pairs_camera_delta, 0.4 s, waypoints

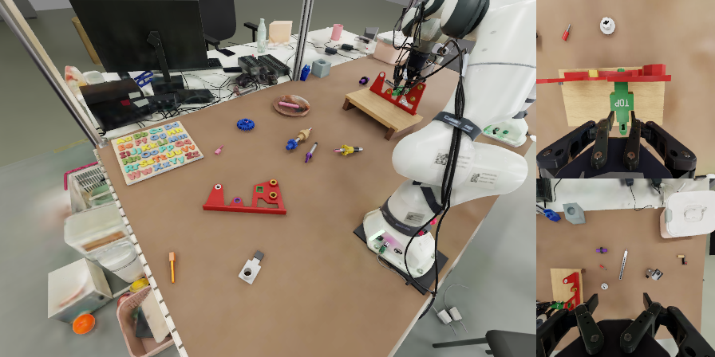R 866 -919 1104, -4 63 77, 81 -44 40, 88. L 622 -420 1050, -9 66 75, 52 67 -53, 37. Camera 669, 7 -65 -76

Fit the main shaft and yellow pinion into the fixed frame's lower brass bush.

L: position x=-11 y=-23 z=-37 rotation rx=-0.4 ry=+0.4 rz=+0.5 grip=+18
